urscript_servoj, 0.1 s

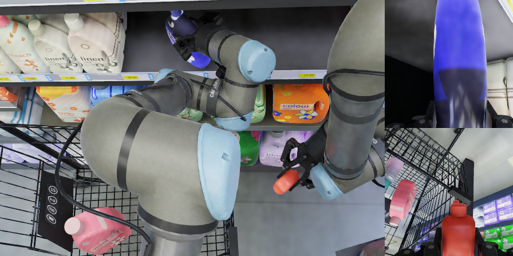R joints -80 -132 -148 5 134 70, 279 -208 -248, -20 65 -73, -89 -42 -14, 35. L joints -123 -144 -87 3 137 132, 689 -72 -100, 77 36 -53, -49 86 -12, 54. Camera 4 -7 860, 40 -1 -92, -27 -96 -10
servoj([-1.3903, -2.3078, -2.5909, 0.0931, 2.3415, 1.2135]) # right
rq_move(152) # right
servoj([-2.1530, -2.5074, -1.5220, 0.0584, 2.3864, 2.3107]) # left
rq_move(99) # left

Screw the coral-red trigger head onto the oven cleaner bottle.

rq_move(255) # right
servoj([-2.1265, -2.4792, -1.6301, 0.2628, 2.3283, 2.2790]) # left
rq_move(215) # left
